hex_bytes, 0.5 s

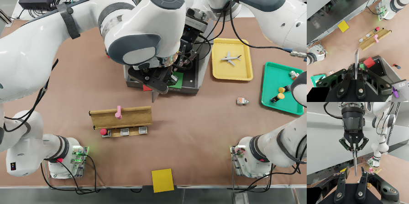R 61 588 372, -49 33 -81, -86 -1 52, 42. L 16 575 289, 0 100 -2, -87 1 50, 7. Camera 1042, -1 94 35, 100 1 0

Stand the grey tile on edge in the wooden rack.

8038017FD7F87FA7FB8037FD804800800800800FFF
